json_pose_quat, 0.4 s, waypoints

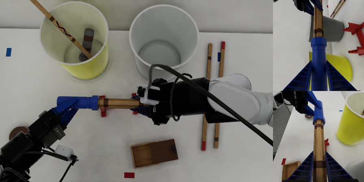R 348 -6 213, 1 82 -57, 100 -1 0, 28. L 346 154 214, 68 -71 -18, -25 0 -97, 35. Camera 183 -17 1034, 24 0 -97, 1 -100 0
{"right": {"position": [0.348, -0.006, 0.213], "rotation": [0.326, -0.630, -0.624, -0.329], "gripper": 0.028}, "left": {"position": [0.346, 0.154, 0.214], "rotation": [0.184, -0.353, 0.681, -0.615], "gripper": 0.035}}

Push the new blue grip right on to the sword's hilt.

{"right": {"rotation": [0.327, -0.628, -0.624, -0.332], "gripper": 0.012}, "left": {"position": [0.345, 0.152, 0.216], "rotation": [0.181, -0.349, 0.681, -0.617], "gripper": 0.051}}
